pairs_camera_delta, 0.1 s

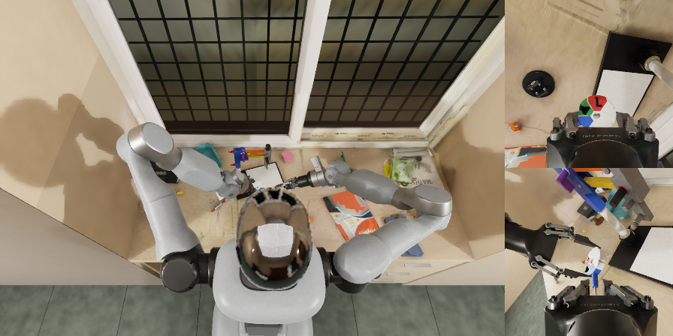R 91 93 1269, -86 25 44, 40 -21 89, 19. L 24 91 1295, 38 12 92, -47 -83 30, 60. Camera 1309, -2 -50 -86

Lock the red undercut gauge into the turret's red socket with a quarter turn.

R: position x=+22 y=+5 z=-6 rotation rx=-0.6 ry=+3.2 rz=-1.4 grip=-1 | L: position x=+0 y=+0 z=+0 rotation rx=+0.0 ry=-0.1 rz=-0.1 grip=-41
